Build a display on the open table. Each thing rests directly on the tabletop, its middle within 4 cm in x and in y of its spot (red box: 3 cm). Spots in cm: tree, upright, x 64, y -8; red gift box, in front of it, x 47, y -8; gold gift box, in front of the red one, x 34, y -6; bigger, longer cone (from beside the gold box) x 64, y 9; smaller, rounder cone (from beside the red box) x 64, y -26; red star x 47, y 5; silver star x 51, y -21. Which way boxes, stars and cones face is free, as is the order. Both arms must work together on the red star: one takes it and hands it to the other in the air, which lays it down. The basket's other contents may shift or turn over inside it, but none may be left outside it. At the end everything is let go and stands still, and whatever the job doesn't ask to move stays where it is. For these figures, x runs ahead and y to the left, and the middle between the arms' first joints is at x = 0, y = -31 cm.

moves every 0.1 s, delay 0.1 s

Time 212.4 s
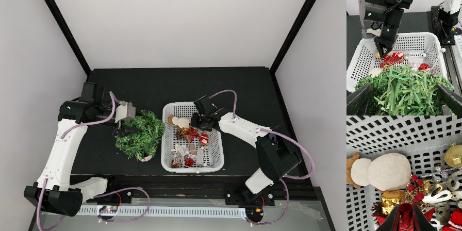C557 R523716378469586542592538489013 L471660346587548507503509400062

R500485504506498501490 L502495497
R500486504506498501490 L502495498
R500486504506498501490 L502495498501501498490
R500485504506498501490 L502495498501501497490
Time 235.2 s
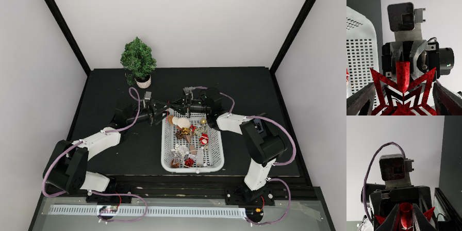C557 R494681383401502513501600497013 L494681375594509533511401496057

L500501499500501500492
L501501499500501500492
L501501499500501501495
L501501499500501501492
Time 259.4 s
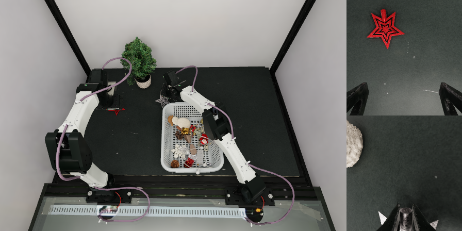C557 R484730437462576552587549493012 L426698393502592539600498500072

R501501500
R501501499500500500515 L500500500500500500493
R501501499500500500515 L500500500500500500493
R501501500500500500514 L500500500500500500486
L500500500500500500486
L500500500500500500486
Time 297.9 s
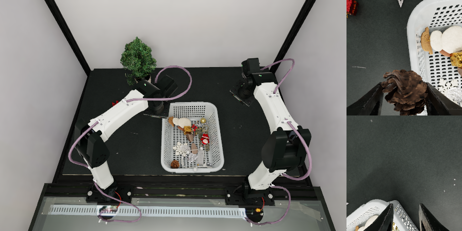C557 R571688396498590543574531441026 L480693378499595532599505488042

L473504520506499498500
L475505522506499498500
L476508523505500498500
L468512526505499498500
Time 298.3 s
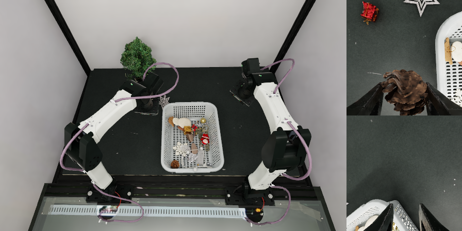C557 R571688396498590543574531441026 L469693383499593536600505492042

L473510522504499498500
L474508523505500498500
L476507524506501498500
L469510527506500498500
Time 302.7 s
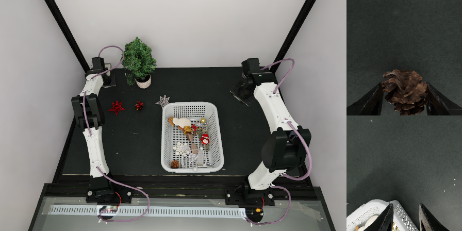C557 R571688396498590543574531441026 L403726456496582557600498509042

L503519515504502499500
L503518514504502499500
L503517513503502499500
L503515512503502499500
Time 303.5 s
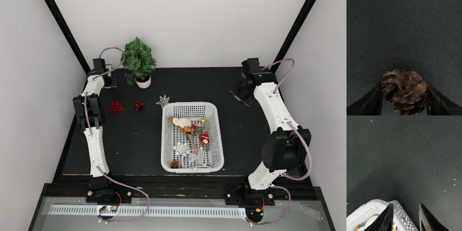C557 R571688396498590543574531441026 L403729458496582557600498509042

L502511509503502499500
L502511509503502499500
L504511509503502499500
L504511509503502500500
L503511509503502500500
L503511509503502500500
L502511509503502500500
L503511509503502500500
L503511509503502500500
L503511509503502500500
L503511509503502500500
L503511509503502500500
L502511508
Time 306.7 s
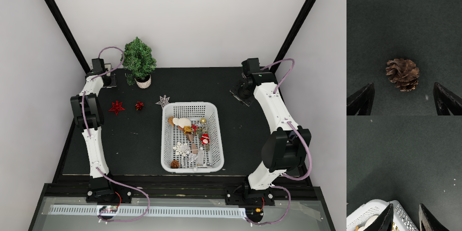C557 R571688396498590543574531441026 L404722455497579561600498507060

L511462458499499500500
L512474455496499500500
L514477454495499500500
L517475453494499500500
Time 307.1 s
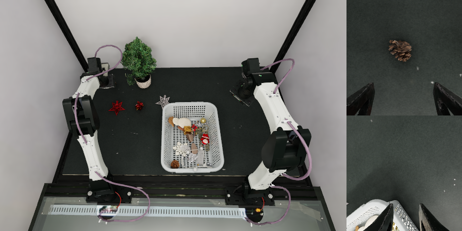C557 R571688396498590543574531441026 L406713443498580560600498507060

L519473452494499500500
L520474451494499500500
L522478451493499499500
L524482451492498500500
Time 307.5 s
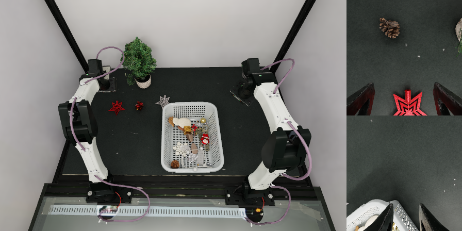C557 R571688396498590543574531441026 L413708431500583556600497504060

L526484452492498500500
L529486453492499501500
L531487454492500501500
L531487456493501501500
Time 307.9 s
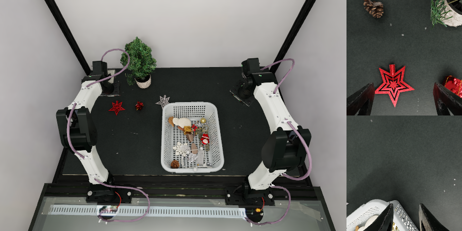C557 R571688396498590543574531441026 L422704420502586552600497501060

L532489458493501501500
L533490460493501501500
L534491462494500502500
L535492463494500502500
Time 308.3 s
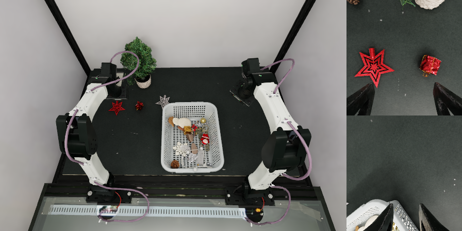C557 R571688396498590543574531441026 L434701412505588548600497495060

L534492463493499502500
L532492464493499502500
L531492464493499502500
L531490465494499503500
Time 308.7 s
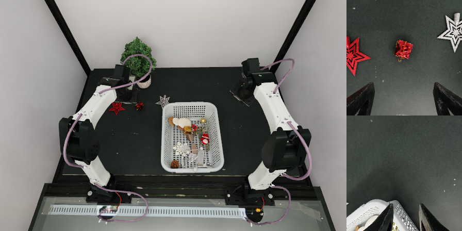C557 R571688396498590543574531441026 L448700404508590543599496490060

L531487466495499503500
L532486468496499502500
L532484471497498502500
L531482473498498502500
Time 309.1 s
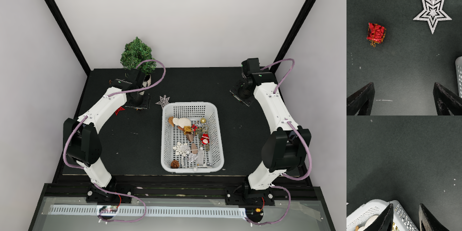C557 R571688396498590543574531441026 L461701395509592537599496484060

L531483475497495501500
L532487475496492501500
L531491476494490501500
L532499477492487502500
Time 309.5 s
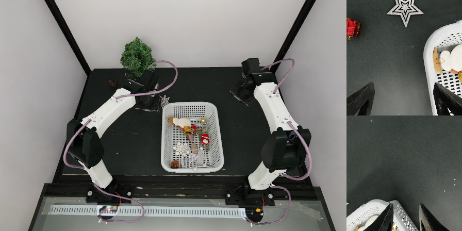C557 R571688396498590543574531441026 L475696389512592536598494483060

L531503478491484502500
L530504478491482502500
L530505479491482501500
L530507480491482501500
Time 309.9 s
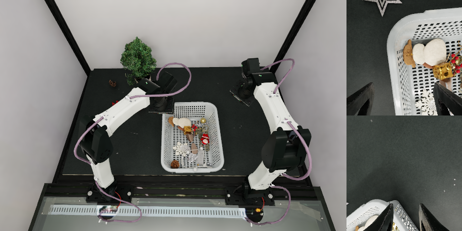C557 R571688396498590543574531441026 L489696383512595530599490491060

L529509481491482501500
L526517482493484504500
L523523482494487506500
L518525484495489507500
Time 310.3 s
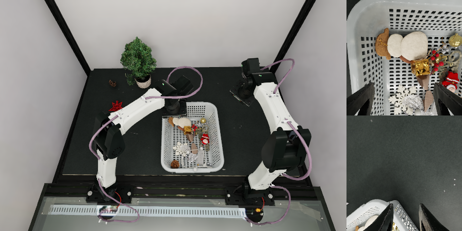C557 R571688396498590543574531441026 L502700379511596525599488503060

L511519489497491507500
L504515494500492507500
L499512497501493507500
L498511498502495507500
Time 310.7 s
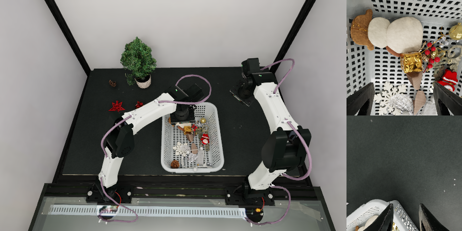C557 R571688396498590543574531441026 L509708375507598521599491508060

L498512499502496507500
L499511500502497507500
L498509500502497506500
L498508500502497506500
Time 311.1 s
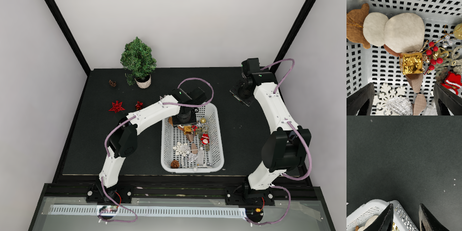C557 R571688396498590543574531441026 L510712374504598520599494509060

L498506501503497505500
L499506501503497505500
L498505501503497505500
L496503501502497505500
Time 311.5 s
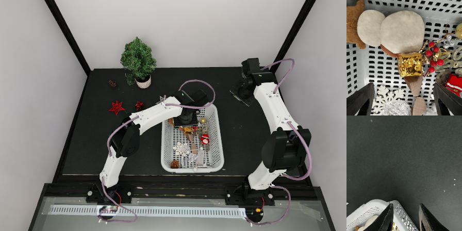C557 R571688396498590543574531441026 L511714374503598521599495510060

L495501501502497505500
L494499501502497505500
L494498501502498505500
L494498501502498504500
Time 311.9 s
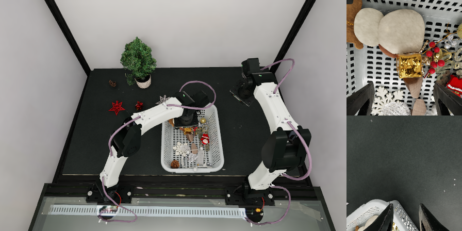C557 R571688396498590543574531441026 L512715374502598521599496510060

L494498500502498504500
L493498500502498505500
L493498500502498505500
L493498500502498505500
L493498500502498505500
L493498500502498505500
L494498500502498504500
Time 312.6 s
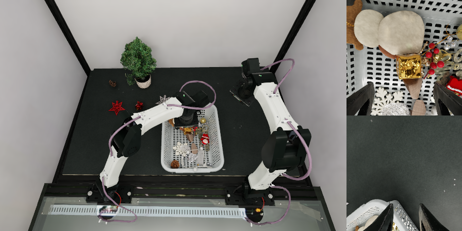C557 R571688396498590543574531441026 L512715375502598522599496510060

L494499499501498504500
L495500499500499503500
L496500499
L497500498
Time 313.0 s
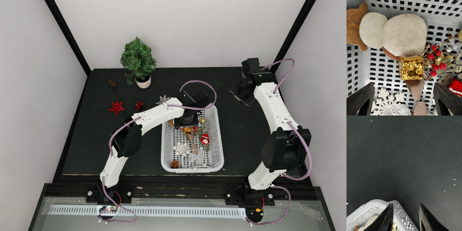C557 R571688396498590543574531441026 L511715375499597523599498511060

L497500498
L497500498
L497500498
L497500498
L497500499
L498500499
L498500499
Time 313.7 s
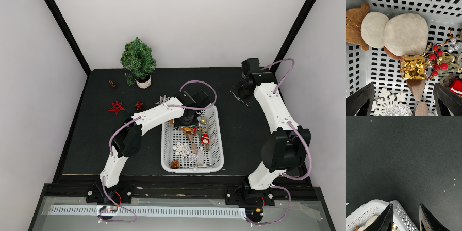C557 R571688396498590543574531441026 L510715375498597523599499511060

hold
hold
hold
hold
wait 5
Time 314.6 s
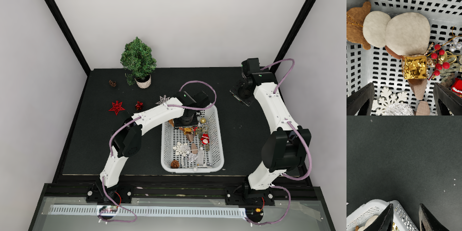C557 R571688396498590543574531441026 L510715374498597523599500511060

L504514496499494501495
L507526492498490502495
L508531491498488502492
L506533495498491502493
L503527502500494500494
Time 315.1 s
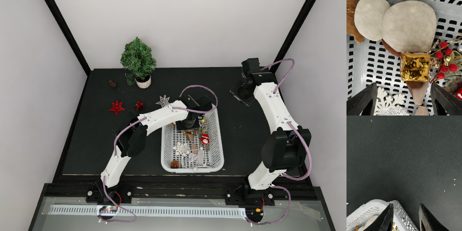C557 R571688396498590543574531441026 L511721372493598520598503518052

L500523506501497498500
L498522507
L497522505
L499518505
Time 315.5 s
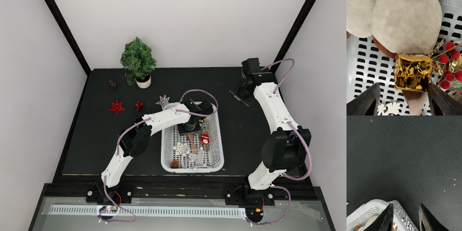C557 R571688396498590543574531441026 L512727372493598520598503521048

L498516505
L500510506501499499500
L503503508502500498500
L502502507
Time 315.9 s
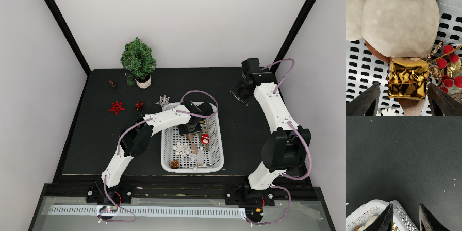C557 R571688396498590543574531441026 L514729373494598521598501521048

L501502507
L501502507
L500502506
L500502506
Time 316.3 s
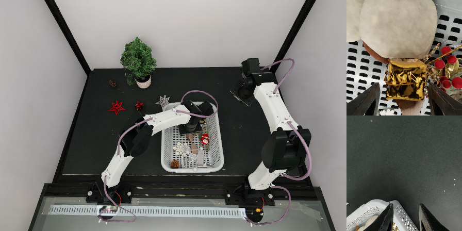C557 R571688396498590543574531441026 L514729373495598522598500521048

L500502506
L500502506
L500502506
L500502506
L500502506
L500502506
L500502505
L499502504
L499502503
L499502502
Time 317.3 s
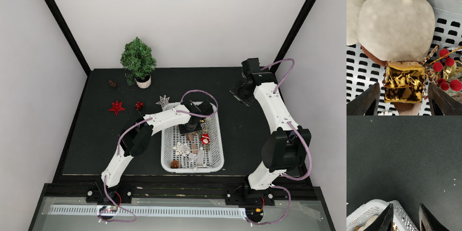C557 R571688396498590543574531441026 L514729374496597522598499521048

L499502502
L499502502
L499502502
L499502502
L499501502
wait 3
L499501501500500500495
L499501500500500500495
L499501500500500500490
L498501499499500501490
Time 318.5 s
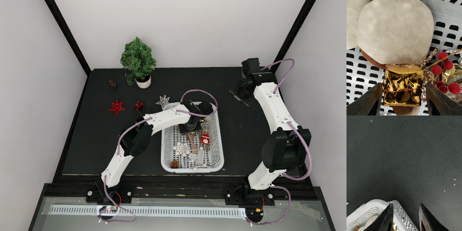C557 R571688396498590543574531441026 L514729375496597523598499522043

L498501499499500501490
L499501498499500501490
L499501498499501501490
L499501498499501501495
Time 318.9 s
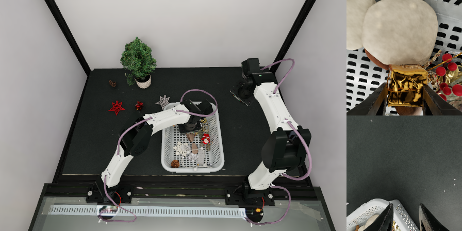C557 R571688396498590543574531441026 L514729375496597523598499522034

L499501498499501501495
L496489499499500501495
L494477499499501501505
L491460500
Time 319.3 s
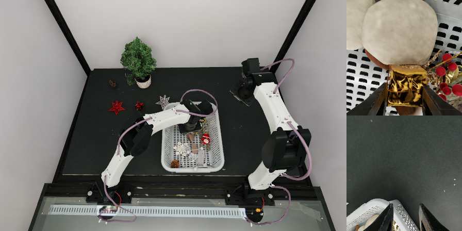C557 R571688396498590543574531441026 L514729375496597523598499522033

L487447501
L484438500
L480433499
L482447495
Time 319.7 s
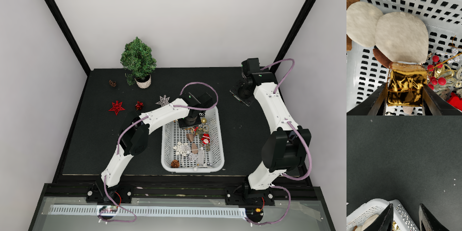C557 R571688396498590543574531441026 L513718378496597523598499521033

L484463492
L489480489
L495486490
L500488491
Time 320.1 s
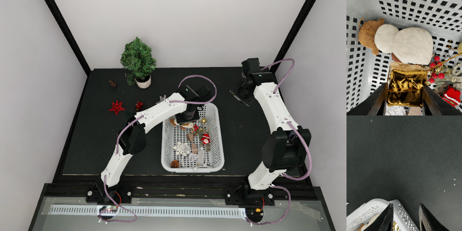C557 R571688396498590543574531441026 L511711378494597522598501522033

L502488492
L502488493
L502488493
L501489494
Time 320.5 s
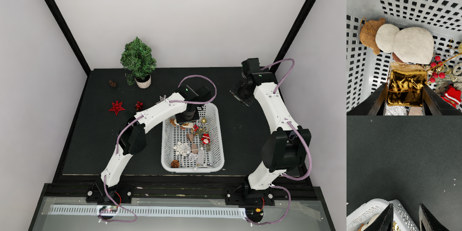C557 R571688396498590543574531441026 L511711378494597522598501522033

L500490493
L500490494
L500490493
L500490493
L500490493
L500490494
L500490494
L500490494
L500491494
L500491494
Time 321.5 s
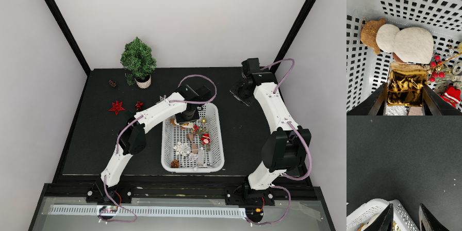C557 R571688396498590543574531441026 L511711378494597522598501522033

L500491495
L500491495
L500491495
L500491495
L500491495
L500491495
L500491495
L501491495
L501491496
L502491496
L502492496
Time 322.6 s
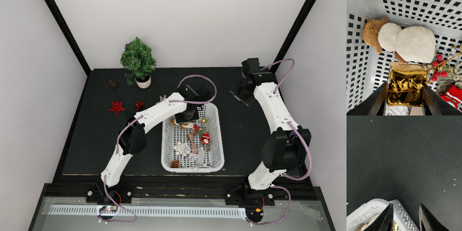C557 R571688396498590543574531441026 L510710377493597522598502522033

L494479497501500496500
L486467499501500494500
L484463499501500493500
L475461498500501493500
L465466500498501494500
L459473500496502495500
